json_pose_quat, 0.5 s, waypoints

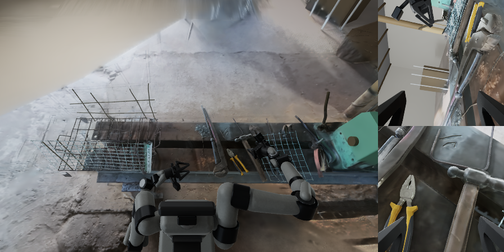R 427 -398 153, 59 42 -69, 61 -79 3, 69. L 299 -2 130, 30 -95 -5, -22 -2 -98, 69. Camera -123 4 1231, 54 -1 -84, 0 -100 1
{"right": {"position": [0.427, -0.398, 0.153], "rotation": [0.113, -0.868, -0.302, -0.378], "gripper": 0.069}, "left": {"position": [0.299, -0.002, 0.130], "rotation": [0.031, -0.187, 0.699, -0.690], "gripper": 0.069}}

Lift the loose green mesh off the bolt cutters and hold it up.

{"right": {"position": [0.391, -0.529, 0.142], "rotation": [0.054, -0.891, -0.163, -0.420], "gripper": 0.070}, "left": {"position": [0.371, -0.104, 0.125], "rotation": [0.201, -0.223, 0.673, -0.676], "gripper": 0.070}}
